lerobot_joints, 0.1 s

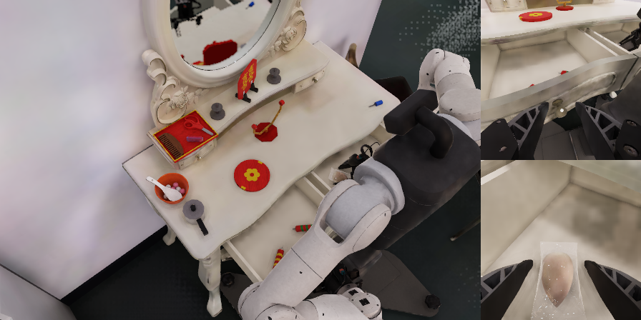R joints -25 -40 -60 -119 69 -23 -53, 213 -139 36, 56 32 -76, 50 -87 0, 75. L joints 97 -21 26 -119 -6 -30 80, 16 180 112, 75 -27 -61, -35 -94 0, 39. Camera -124 614 1357, 41 -33 -85, -63 -77 0
{"right_j1.pos": -24.7, "right_j2.pos": -39.8, "right_j3.pos": -59.5, "right_j4.pos": -119.2, "right_j5.pos": 68.9, "right_j6.pos": -23.0, "right_j7.pos": -52.9, "right_grip.pos": 90, "left_j1.pos": 96.6, "left_j2.pos": -21.1, "left_j3.pos": 26.3, "left_j4.pos": -118.6, "left_j5.pos": -5.9, "left_j6.pos": -30.1, "left_j7.pos": 80.5, "left_grip.pos": 48}

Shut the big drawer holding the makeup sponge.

{"right_j1.pos": -24.7, "right_j2.pos": -39.8, "right_j3.pos": -59.5, "right_j4.pos": -119.2, "right_j5.pos": 68.9, "right_j6.pos": -23.0, "right_j7.pos": -52.9, "right_grip.pos": 91, "left_j1.pos": 98.6, "left_j2.pos": -19.9, "left_j3.pos": 24.8, "left_j4.pos": -120.1, "left_j5.pos": -5.2, "left_j6.pos": -29.7, "left_j7.pos": 80.1, "left_grip.pos": 49}
